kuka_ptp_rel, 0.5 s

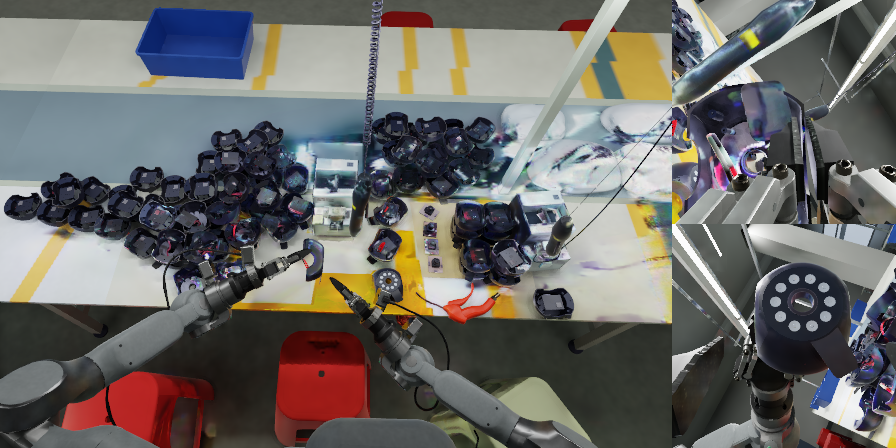R joints -45 52 -31 97 112 12 -35, 465 64 169, 59 73 34, 42 8 -90, 100. L joints -17 -21 86 -97 -136 5 52, 505 120 231, 44 -89 12, -42 -8 90, 5. Camera 64 43 1148, 49 1 -87, 3 -100 0

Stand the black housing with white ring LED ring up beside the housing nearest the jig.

R: PTP_REL {A1 0.98, A2 2.20, A3 -0.01, A4 -1.11, A5 -0.52, A6 -0.02, A7 0.70}
R: GRIP(99.8)
L: PTP_REL {A1 0.02, A2 0.01, A3 -0.03, A4 0.06, A5 0.01, A6 0.07, A7 0.02}
L: GRIP(0.0)
